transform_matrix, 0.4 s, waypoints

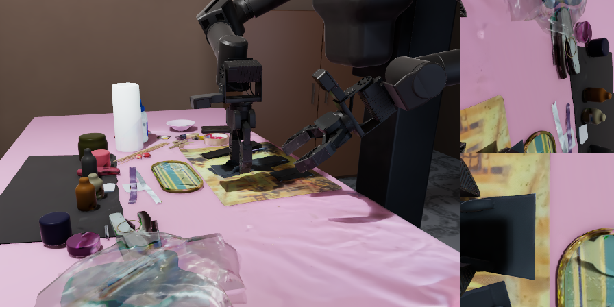R 319 53 55, 0 0 -100, 4 -100 0, 63. L 268 220 112, 80 -14 -59, -17 -99 1, 108. Camera 619 1014 407, -26 -92 -30, -96 27 0
right matrix: 0.999 0.035 -0.003 0.319 0.035 -0.999 0.001 0.053 -0.003 -0.001 -1.000 0.055; gripper: 0.063
left matrix: 0.580 -0.166 0.798 0.268 -0.090 -0.986 -0.139 0.220 0.810 0.009 -0.587 0.112; gripper: 0.108

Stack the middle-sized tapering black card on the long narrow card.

right matrix: 0.975 0.222 -0.001 0.265 0.222 -0.975 0.002 -0.051 0.000 -0.002 -1.000 0.057; gripper: 0.047
